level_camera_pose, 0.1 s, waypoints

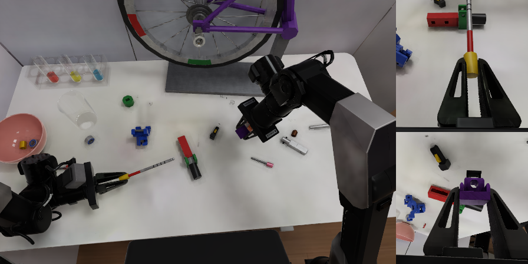R 121 595 277, -34 94 0, 54 20 -82, 27. L -194 620 157, 93 21 30, 31 -2 -95, 14. Camera 696, 0 91 42, 100 0 0
R530649319466594500554520418027 L452655289593521530531498405014

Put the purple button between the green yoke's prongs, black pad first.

R503646309447583483536504407000 L451655289593521531531500405000
